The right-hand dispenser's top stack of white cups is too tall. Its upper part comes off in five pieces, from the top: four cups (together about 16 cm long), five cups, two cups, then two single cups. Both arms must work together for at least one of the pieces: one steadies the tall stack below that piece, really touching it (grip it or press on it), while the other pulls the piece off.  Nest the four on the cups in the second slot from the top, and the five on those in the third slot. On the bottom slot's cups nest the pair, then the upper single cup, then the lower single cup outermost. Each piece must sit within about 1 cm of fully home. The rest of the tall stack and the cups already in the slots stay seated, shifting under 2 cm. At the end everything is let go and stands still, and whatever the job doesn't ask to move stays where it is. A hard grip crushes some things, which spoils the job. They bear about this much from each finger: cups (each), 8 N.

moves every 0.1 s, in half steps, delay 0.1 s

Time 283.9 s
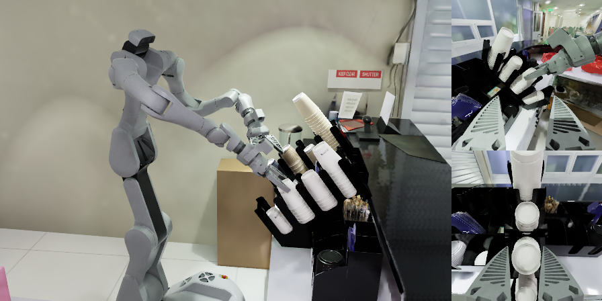C520 R566693667578562492489502401075e436604627 L551678714533550420407501462119e458646834 E500530

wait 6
R485480501
R472460504
R468438500
R463430497
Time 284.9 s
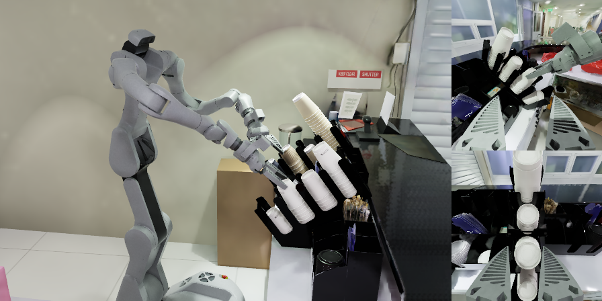C520 R562688668578562492489502401074e434602625 L551678714533550420407501462119e458646834 E500530

R479418495
R495408493
R545400489499500503500
R582402485500500506500
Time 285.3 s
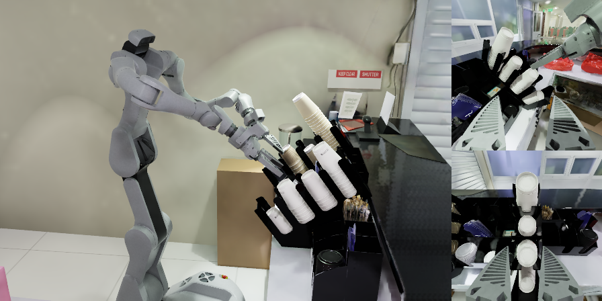C520 R559674668577563492488502401074e432594622 L551678714533550420407501462119e458646834 E500530

R599398485498500505500
R600400487498500505500e566458539
R595406491e564464544
R584420491500498506500
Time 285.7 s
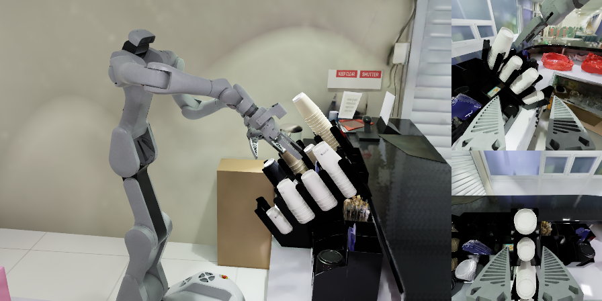C520 R577655664574566491487501401074e443584628 L551678714533550420407501462119e458646834 E500530

R569430495
R557438497499500503500
R529468502
R511480506
